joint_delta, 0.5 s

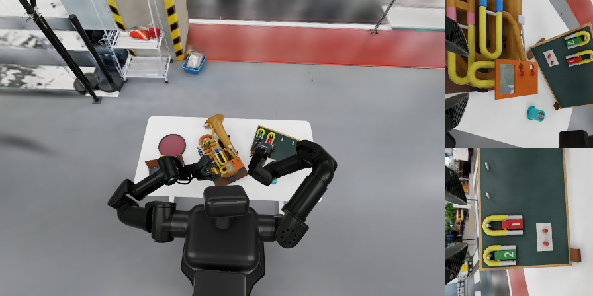R joints -121 -34 153 -133 55 54 79, 518 -237 250, 76 -37 -53, 44 90 0, 55. L joints -24 55 -30 -142 67 67 4, 355 48 180, 35 -62 -71, -87 -49 0, 55. Camera -147 -10 1415, 47 3 -88, 5 -100 -1

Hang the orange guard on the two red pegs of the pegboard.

R492408284505211353462509 L500500500500500500500501
